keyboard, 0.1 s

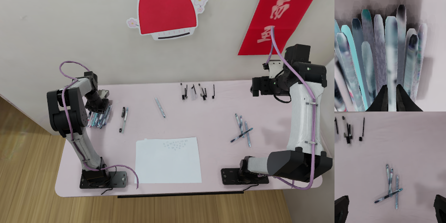R 373 634 445, 0 90 44, 100 0 0, 90. L -353 902 496, -1 100 -2, 99 0 -13, 8. Camera 934, -1 88 48, 100 1 0

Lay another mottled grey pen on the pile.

L> a1 f2 x4
